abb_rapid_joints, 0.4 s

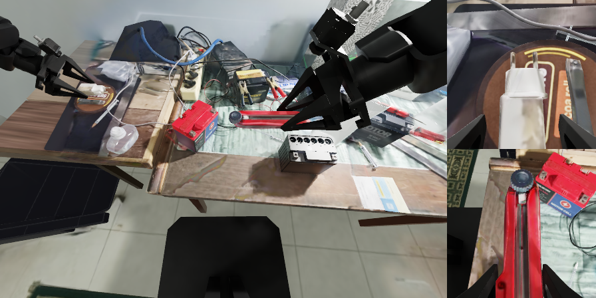R joints 37 151 -20 -130 -89 18 -9, 389 -88 202, 1 68 -73, 100 0 1, 35. L joints 86 -44 -113 30 -17 -65 78, 624 448 61, 7 -65 -76, -100 -2 -7, 59. Torso joints 119. Base. Camera 217 26 399, 49 -3 -87, -1 -100 2
T_ROB_R: MoveAbsJ [37.5,151.0,-19.8,-129.6,-89.3,17.7,-8.5], vmax, fine, tool0;
T_ROB_R: g_MoveTo 35.2;
T_ROB_L: MoveAbsJ [85.7,-44.3,-113.5,30.2,-17.0,-65.3,78.0], vmax, fine, tool0;
T_ROB_L: g_MoveTo 59.0;
Set_torso [119.4];
Set_base [0.0,0.0,0.0];

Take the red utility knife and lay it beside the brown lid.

T_ROB_R: g_MoveTo 0.0;
T_ROB_L: MoveAbsJ [89.6,-45.1,-113.3,34.2,-16.3,-70.2,74.7], vmax, fine, tool0;
T_ROB_L: g_MoveTo 60.1;
Set_base [0.0,-0.1,0.0];
